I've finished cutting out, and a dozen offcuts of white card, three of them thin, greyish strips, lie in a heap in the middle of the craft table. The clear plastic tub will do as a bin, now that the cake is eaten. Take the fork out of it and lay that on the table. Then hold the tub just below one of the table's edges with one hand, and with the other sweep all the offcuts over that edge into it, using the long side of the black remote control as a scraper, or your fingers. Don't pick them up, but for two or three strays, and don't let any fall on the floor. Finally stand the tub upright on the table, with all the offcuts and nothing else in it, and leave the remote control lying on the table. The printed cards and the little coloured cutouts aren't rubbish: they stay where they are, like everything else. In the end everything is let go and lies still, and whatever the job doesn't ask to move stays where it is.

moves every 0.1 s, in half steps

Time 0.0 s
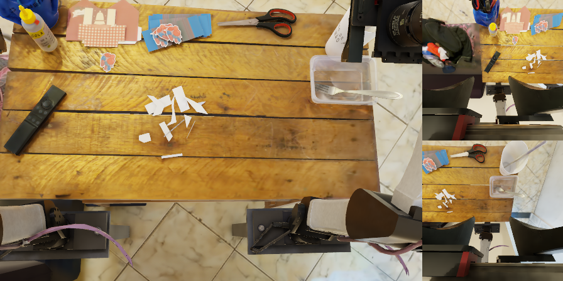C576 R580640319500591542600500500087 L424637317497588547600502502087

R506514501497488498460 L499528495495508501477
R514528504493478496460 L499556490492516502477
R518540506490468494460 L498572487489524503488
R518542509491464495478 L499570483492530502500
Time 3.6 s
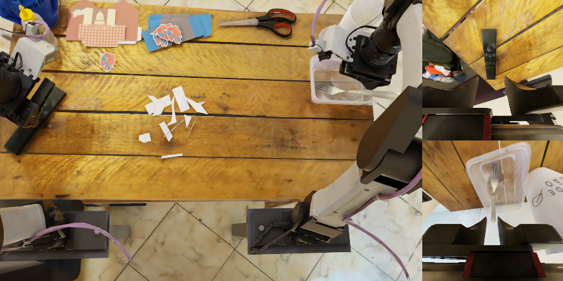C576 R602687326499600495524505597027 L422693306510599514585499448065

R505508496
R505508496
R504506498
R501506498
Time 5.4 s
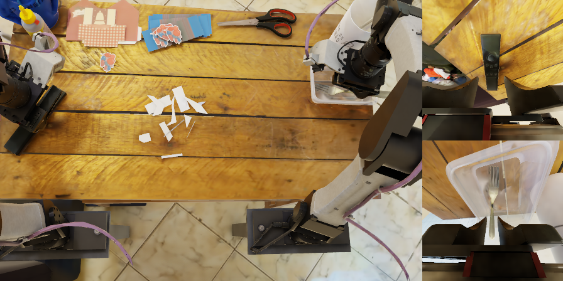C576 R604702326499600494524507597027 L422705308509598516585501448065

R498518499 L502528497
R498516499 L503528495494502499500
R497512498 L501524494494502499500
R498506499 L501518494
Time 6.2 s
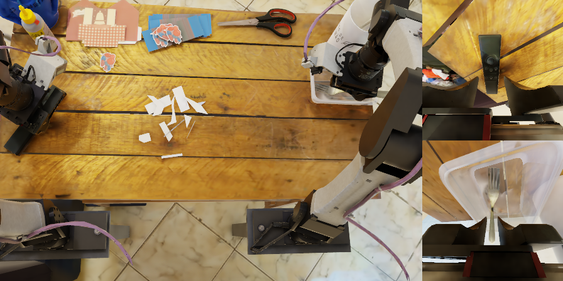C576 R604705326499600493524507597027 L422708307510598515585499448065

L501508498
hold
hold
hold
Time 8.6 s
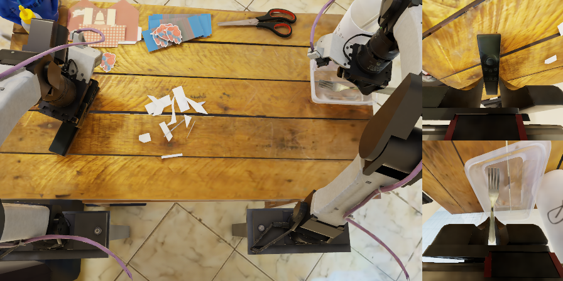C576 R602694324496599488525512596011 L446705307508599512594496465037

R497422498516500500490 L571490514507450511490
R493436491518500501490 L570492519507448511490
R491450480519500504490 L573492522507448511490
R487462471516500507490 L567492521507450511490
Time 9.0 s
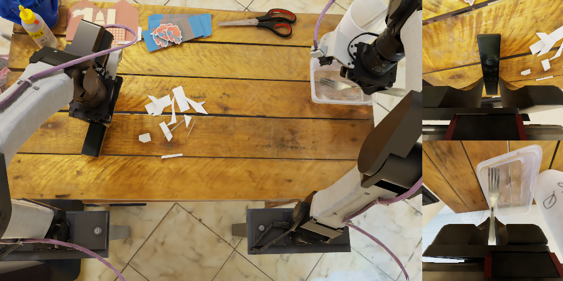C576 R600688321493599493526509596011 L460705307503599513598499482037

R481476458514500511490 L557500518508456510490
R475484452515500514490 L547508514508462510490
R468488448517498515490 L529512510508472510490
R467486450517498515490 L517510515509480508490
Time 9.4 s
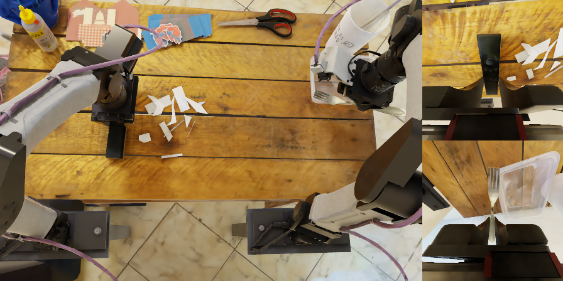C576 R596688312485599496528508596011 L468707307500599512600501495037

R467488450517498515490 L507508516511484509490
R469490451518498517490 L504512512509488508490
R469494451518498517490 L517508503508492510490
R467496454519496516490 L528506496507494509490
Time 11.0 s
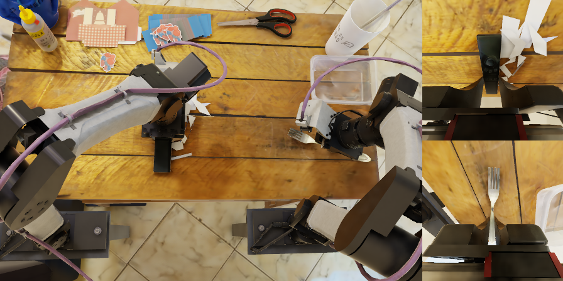C576 R585706294467594508530502595011 L492708299497599512600503498037

R502508501 L498456515510494506490
R502504501 L500462519514494504490
R502502501 L500462519515494502490
R502502504 L497460517515496502490
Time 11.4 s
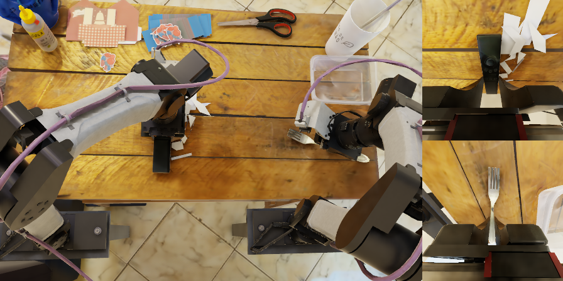C576 R585708294467594508530502595011 L492706299496599510600505499037

L498456520515496502490
R502502501 L501454522516496500490
R502502501 L501454522516496500490
L499456521516496500490
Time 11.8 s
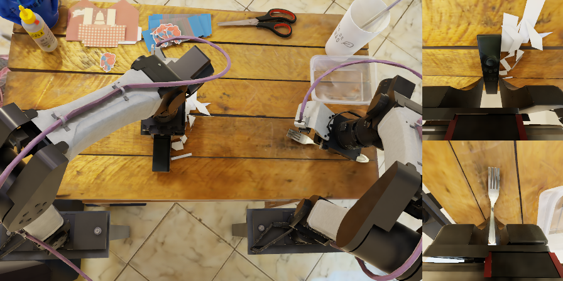C576 R585708294467594508530502595011 L492703299495599510600505499037

R502502501 L498456520516496500490
L498462520516496500490
L498468520516496500490
R501498503 L498472520516496500490
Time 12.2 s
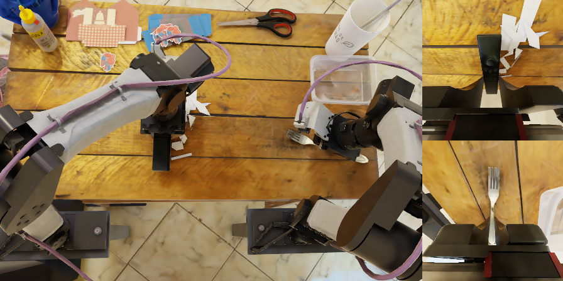C576 R585709294467594508530502595011 L492701299496599510600504499037

R502496504 L498472520516496500490
R501498503 L496472519515496502490
R502498501 L496472519515496502490
R502498501 L497476517513496501490
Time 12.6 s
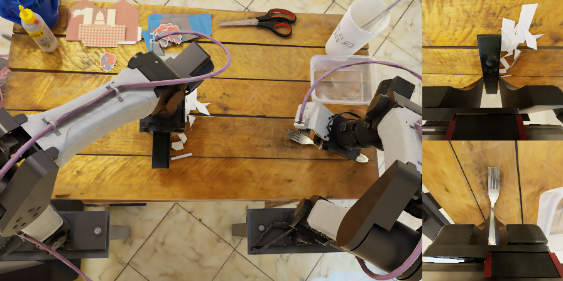C576 R585709294467594509529501596011 L492699300496599513600504499037

L498486511509496501490
L500496504
hold
hold
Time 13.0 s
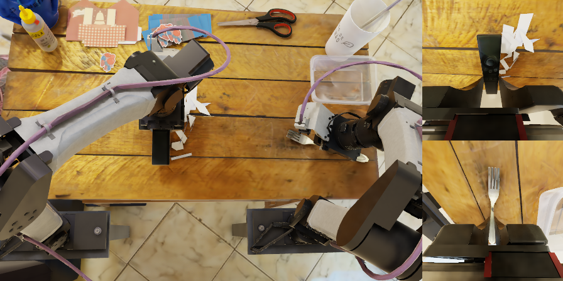C576 R585709294467594509528501596011 L492697302495598517600505502037

hold
L501502498
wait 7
R500498500500500500525 L506502510498514499490
R500500500500500500525 L510502522498526499490
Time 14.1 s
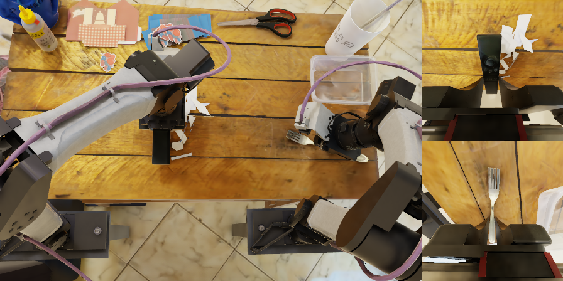C576 R585709294467594509529501596024 L493697303496598518600504499037

R502480501500500500519 L512504535497540501490
R500460500 L510510538493548503490
R503432507 L508512542493552503490
R510412522507498497500 L508512545495554501490
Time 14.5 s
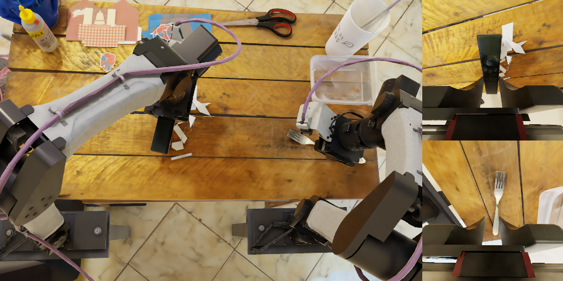C576 R584702292466594506529504596034 L495696309499598518597505478037

R513434524508498495500 L503510530495542501490
R519444539510492494500 L505510531495542501490
R519442546510486494500 L506510536494546499490
R528454570514478492500 L508512545493550500490
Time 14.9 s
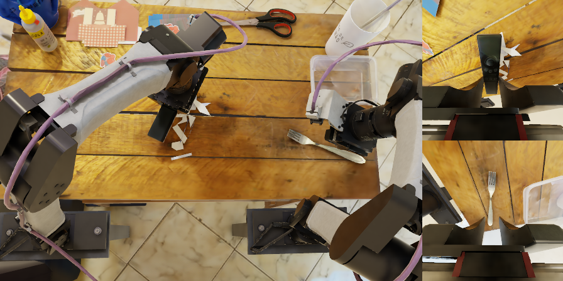C576 R586693296467594510527499596034 L497696314503598517592505460037

R531476584516472493500 L507512544493554500490
R521494559508476495500 L504512528495540501490
R519498565510472494500 L504512528493542500490
R524498577514470492500 L507512535493544500490
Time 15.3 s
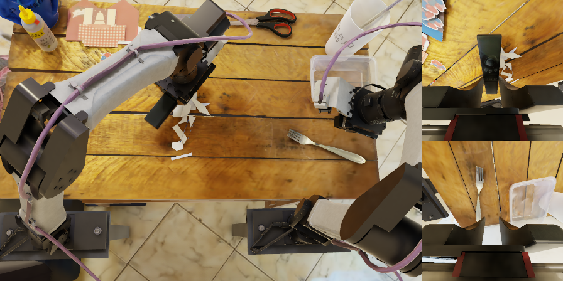C576 R590691305468594512518494598034 L499696320505599515581505441037

R527500584514468492500 L510514546494550499490
R523500574511470493500 L510514546494554499490
R513500552509478493500 L510514546494556499490
R506498534505486496500 L510514546494556499490
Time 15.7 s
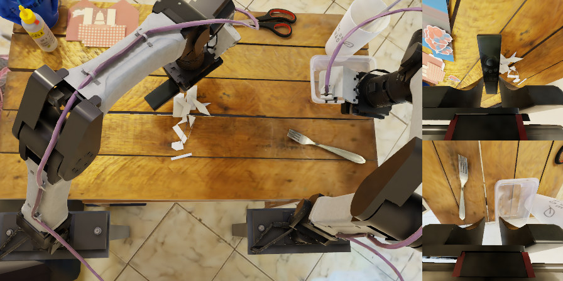C576 R594691315470594514505486599034 L502696328509599512562504422037

R500498519502490497500 L512514547494558499490
R501498517501492498500 L512514547494558499490
R500500516501494498500 L514516548495558497490
R500500516 L514516548495556497490
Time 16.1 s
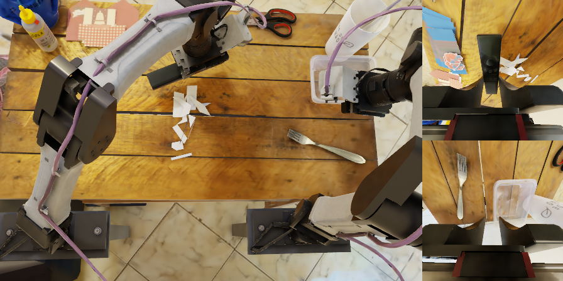C576 R594691316470594515503485599034 L504696335511599508542503409037

R500500512 L511518548492556498490
R502500508 L512518547493556496490
R502500504 L509520536496542495490
L508518530496538495490
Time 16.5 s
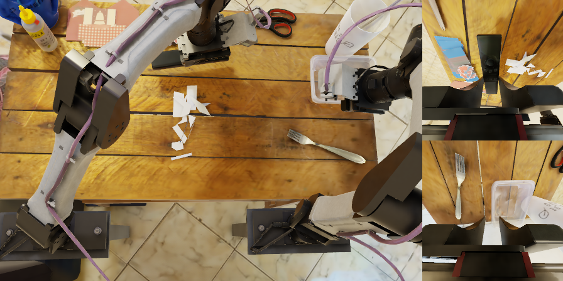C576 R594691317470594514501485599034 L506696342512599504516502401037

L506516525495534497490
L507518527493530496490
L502524513493520496490
L499530502495512497490
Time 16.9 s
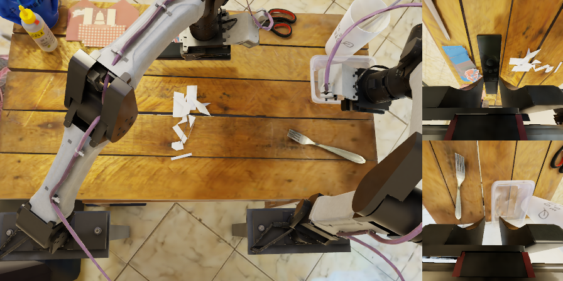C576 R594691318470594514501485599034 L507696345513599502503501400037

L496530488492506498490
L495528481492504498490
L498518480495504497490
L499502486497502493490
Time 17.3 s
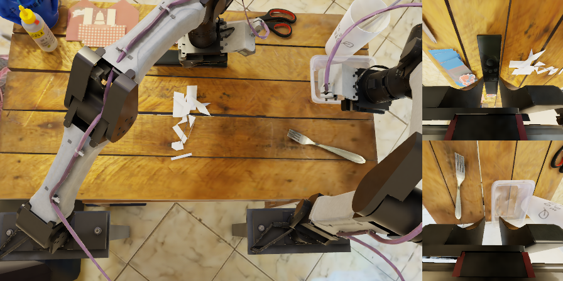C576 R594691318470594514501485599034 L506703343510599498502498400037

L500486493500502493490
L503478495501502491490
L505480496501502491490
L502482497501502491490
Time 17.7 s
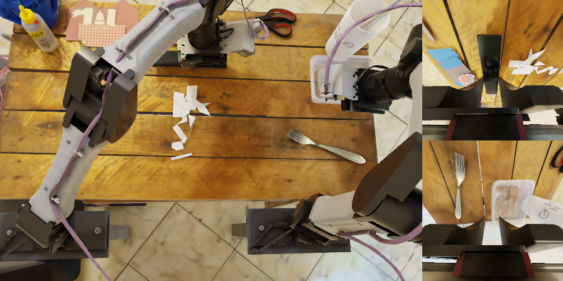C576 R594691317470594514501485599034 L506702343511599498502498400037

L502484497500502493490
L502486497500502493490
L502492497
hold
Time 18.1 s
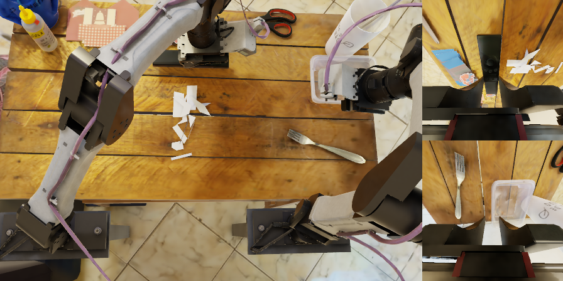C576 R594691317470594514501485599034 L507700342514599498500498400037

L498504499
L499504502
hold
L499502502
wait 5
R500516504
R500534507
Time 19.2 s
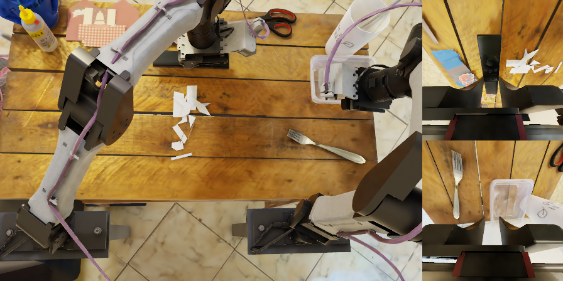C576 R595691318471594515501484599034 L507700342514599498500498400037

R498548503
R492554490491502504500
R489552484490504506500
R489542484491504504500
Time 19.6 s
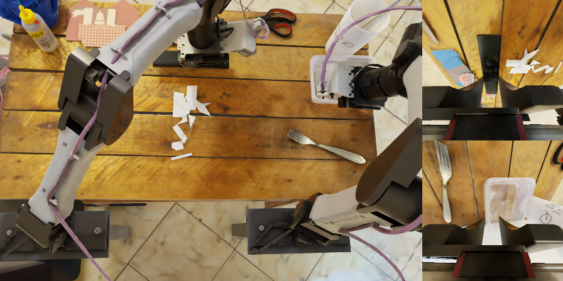C576 R596697322472594517500482598034 L507700342514599498500498400037

R488538481491504504500
R490536482492504505500
R490536482492504505500
R489534479491504504500
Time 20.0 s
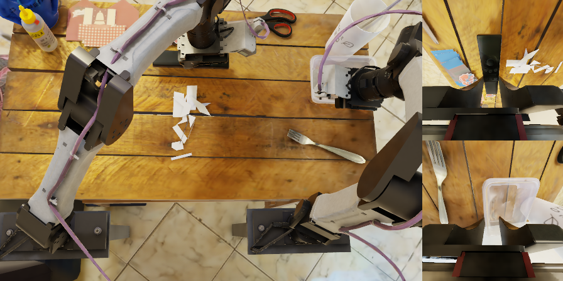C576 R596701323472594518500482598034 L507700342514599498500498400037

R489534479491504504500
R488530481491504504500
R489526479491504504500
R490520478492504505500
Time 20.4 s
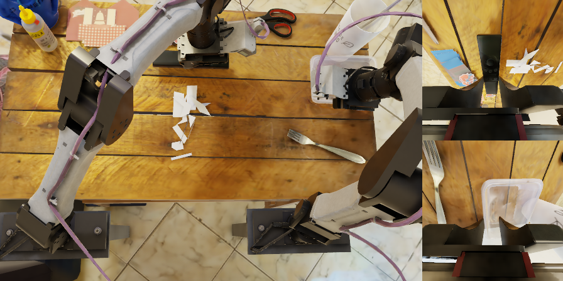C576 R596703323472595517501482598034 L507700342514599498500498400037

R490518478492504505500
R490518478492504505500
R492516479492504505500
R493512484493502503500
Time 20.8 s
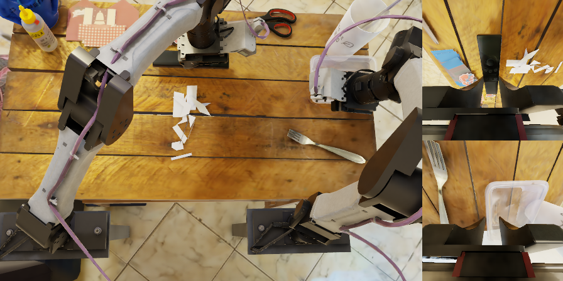C576 R595704322472595516501484599034 L507700342514599498500498400037

R496506491
R497504493
R499504495
hold
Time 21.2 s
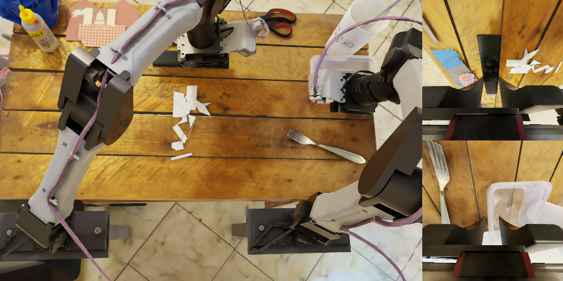C576 R595705321471595515502485599034 L507700342514599498500498400037

hold
hold
hold
R500500500500500500465
R500500500500500500465
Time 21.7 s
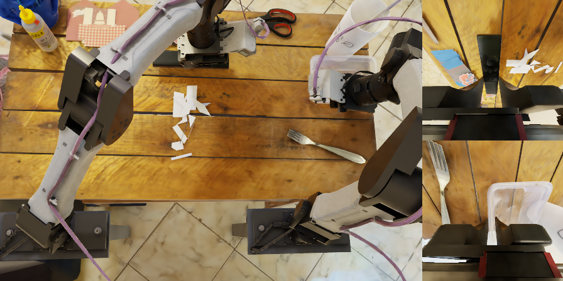C576 R595705321471595515502485599015 L507700342514599498500498400037

R500500500500500500485
hold
hold
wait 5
R496476495
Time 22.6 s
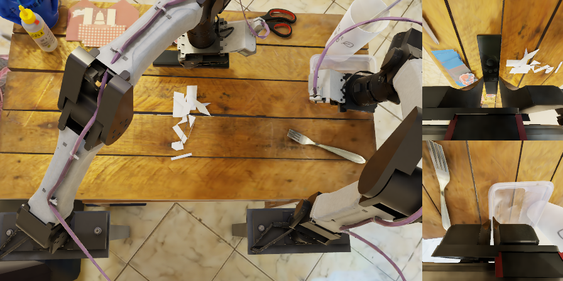C576 R595705321471595514502485599002 L507700342514599498500498400037

R493454489
R473440484
R455432485508500498498
R450434491512500496498
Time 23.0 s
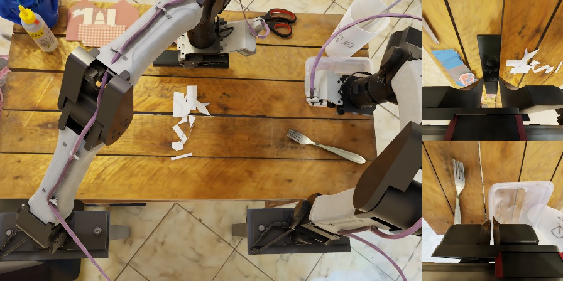C576 R589699317470595512501488599002 L507700342514599498500498400037

R437456481508500498498
R428476473
R419486468
R447484480504506500498
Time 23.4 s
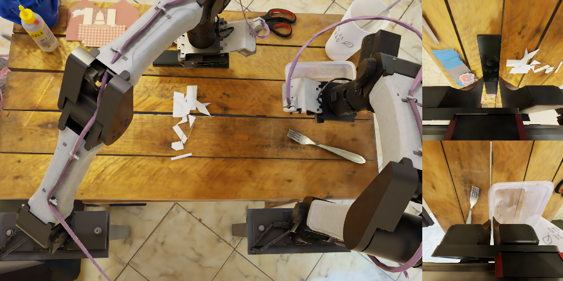C576 R577696311469595511498488599002 L507700342514599498500498400037

R447484483505506499498
R440486483505506499498
R422486475505504499498
R449486484505506499498
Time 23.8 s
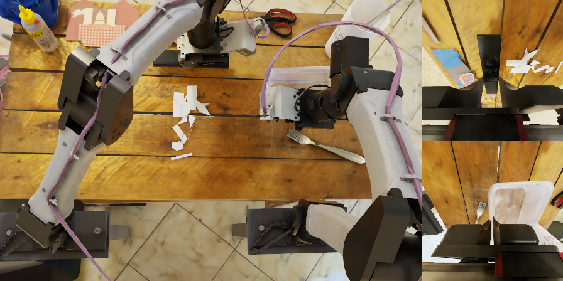C576 R566696307469595510497488599002 L507700342514599498500498400037

R450488482504508500498
R442490480504508500498
R425488474504506500498
R449486484504508500498
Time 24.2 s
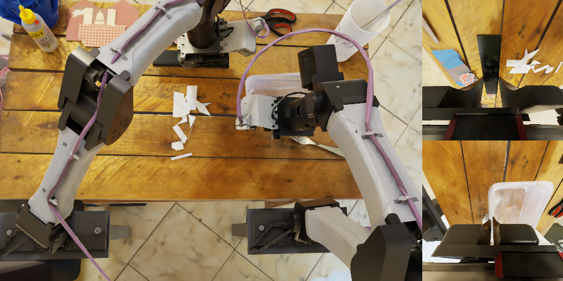C576 R555695303469595510496488599002 L507700342514599498500498400037

R452488483504510500498
R444490481504510500498
R428488473504508500498
R450488482504510500498
